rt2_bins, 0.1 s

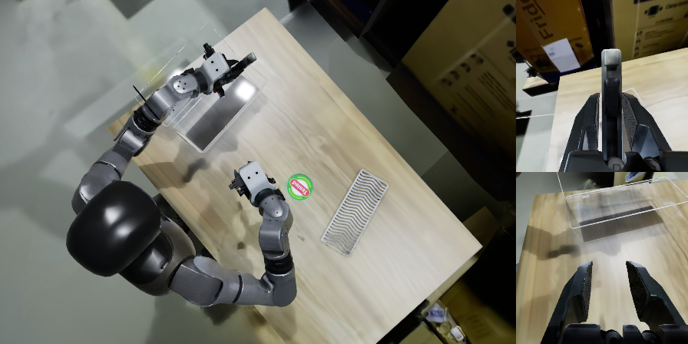R 251 -64 134, 31 77 -56, 92 -39 -2, 34. L 453 91 158, 85 -32 -41, -41 -90 -15, 21. Camera 148 -177 1027, 13 9 -99, 57 -82 0

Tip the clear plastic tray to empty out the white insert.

0 128 128 128 128 128 128 146 128 128 128 128 128 128 255
